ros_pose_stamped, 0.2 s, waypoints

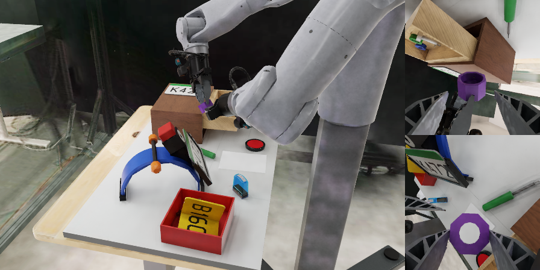R 383 -214 172, -29 52 -80, 49 -64 -59, 42. L 349 -177 183, 60 -68 -43, 64 72 -26, 55. Camera 131 865 680, 20 -85 -49, -97 -23 0
right_pose: {position: {x: 0.3829, y: -0.2138, z: 0.1724}, orientation: {x: -0.904, y: -0.293, z: 0.059, w: 0.307}}
right_gripper: {position: 0.0418}
left_pose: {position: {x: 0.3487, y: -0.1766, z: 0.1832}, orientation: {x: 0.234, y: 0.812, z: -0.288, w: 0.450}}
left_gripper: {position: 0.0549}

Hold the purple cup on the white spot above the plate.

right_gripper: {position: 0.0000}
left_pose: {position: {x: 0.3620, y: -0.1908, z: 0.1724}, orientation: {x: 0.230, y: 0.812, z: -0.289, w: 0.453}}
left_gripper: {position: 0.0554}
